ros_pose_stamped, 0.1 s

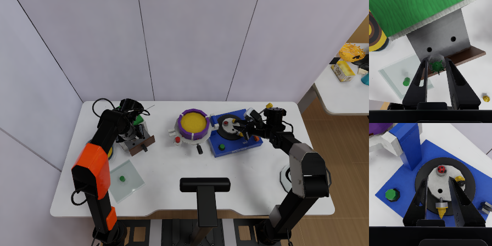R 418 -209 133, 56 64 -53, 77 -64 3, 31. L 334 243 166, 29 2 -96, 23 -97 4, 25. Camera -81 49 943, 53 -2 -85, -1 -100 2
right_pose: {position: {x: 0.4182, y: -0.2093, z: 0.1329}, orientation: {x: -0.788, y: -0.379, z: -0.446, w: 0.193}}
right_gripper: {position: 0.0310}
left_pose: {position: {x: 0.3335, y: 0.2435, z: 0.1659}, orientation: {x: 0.982, y: 0.117, z: 0.148, w: 0.005}}
left_gripper: {position: 0.0250}

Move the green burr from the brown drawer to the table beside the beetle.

right_pose: {position: {x: 0.4109, y: -0.2346, z: 0.1038}, orientation: {x: -0.796, y: -0.385, z: -0.423, w: 0.198}}
right_gripper: {position: 0.0324}
left_pose: {position: {x: 0.3251, y: 0.2290, z: 0.1808}, orientation: {x: 0.981, y: 0.044, z: 0.183, w: 0.047}}
left_gripper: {position: 0.0000}
